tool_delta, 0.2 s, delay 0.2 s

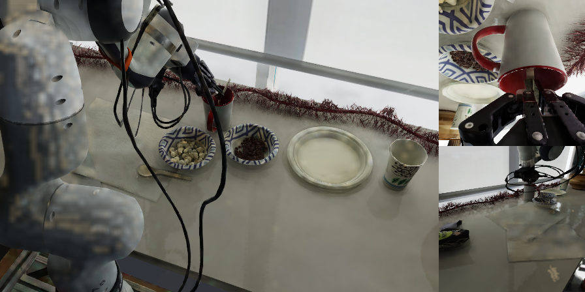R -2 796 933, 64 77 3, -6 1 100, 8. Camera 912, 0 73 68, 100 0 0

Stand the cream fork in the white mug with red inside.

R499504505499500500492
